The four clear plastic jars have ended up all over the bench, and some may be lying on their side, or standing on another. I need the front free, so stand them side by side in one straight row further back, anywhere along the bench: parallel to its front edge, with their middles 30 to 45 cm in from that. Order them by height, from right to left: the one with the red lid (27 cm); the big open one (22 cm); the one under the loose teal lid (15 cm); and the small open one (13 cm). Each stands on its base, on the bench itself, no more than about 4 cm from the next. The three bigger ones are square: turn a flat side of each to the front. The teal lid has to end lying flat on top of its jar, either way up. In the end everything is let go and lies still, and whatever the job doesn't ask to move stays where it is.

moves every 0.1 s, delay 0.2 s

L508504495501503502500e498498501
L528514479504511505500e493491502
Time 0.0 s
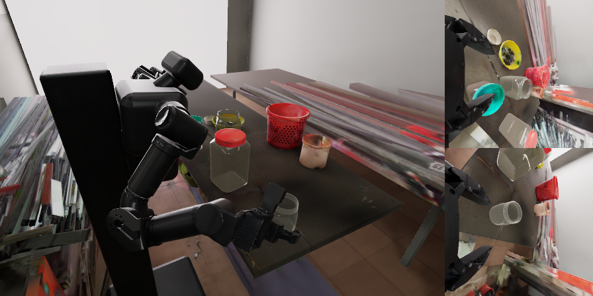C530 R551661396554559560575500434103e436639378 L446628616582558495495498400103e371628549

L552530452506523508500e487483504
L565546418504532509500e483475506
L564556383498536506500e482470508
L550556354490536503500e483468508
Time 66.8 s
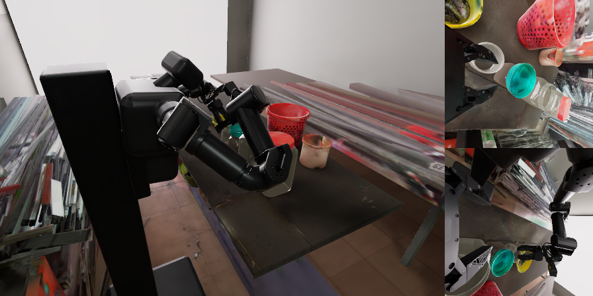C530 R501626507461571559575487565103e532617402 L507654582552572453444487418064e398619577

L462465519500499501518
L462465518500500501506
L463465519
L478480513
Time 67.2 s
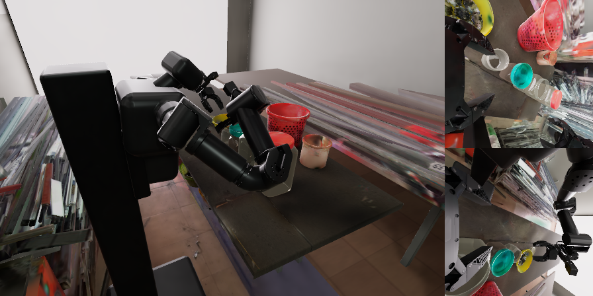C530 R501626507461571559575487565103e532617402 L493638589552571453444487418103e391613578

L493495506e493492500
L499502500e496494500
hold
hold
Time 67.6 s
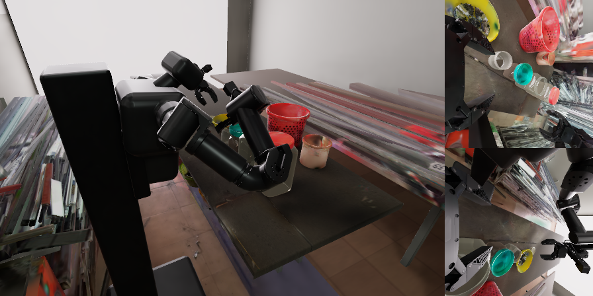C530 R501626507461571559575487565103e532617402 L486631594552572454444488418103e387610578

hold
hold
hold
hold
hold
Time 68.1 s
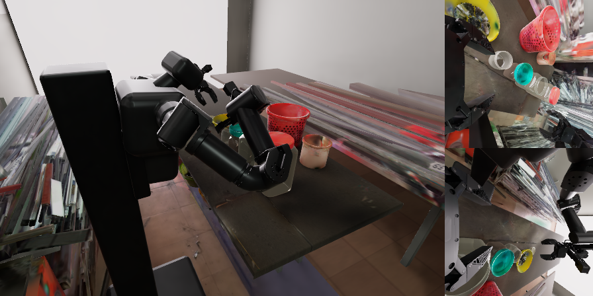C530 R501626507461571559575487565103e532617402 L485631593552572454444487418103e387609578

hold
hold
hold
hold
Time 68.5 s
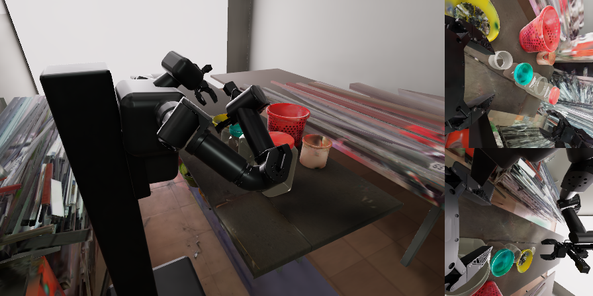C530 R501626507461571559575487565103e532617402 L486631593552572454444487418103e387609578

hold
hold
hold
hold
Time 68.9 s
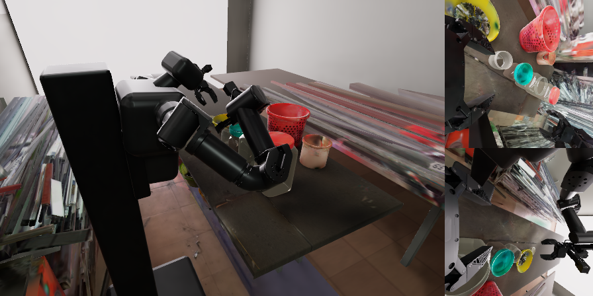C530 R501626507461571559575487565103e532617402 L486631593552572454444487418103e387609578

done
